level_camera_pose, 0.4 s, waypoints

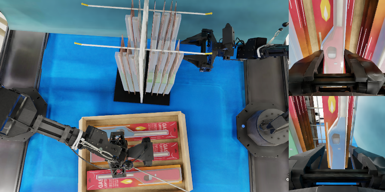R 149 767 388, -100 4 8, 8 0 100, 50. L -83 895 20, 2 100 0, 8 0 -100, 36. Camera 916, 1 96 27, 100 -1 0
R537692347400504508508500600050 L479724255502600500508500400036

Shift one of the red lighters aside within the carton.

L479724255502600500507499400000
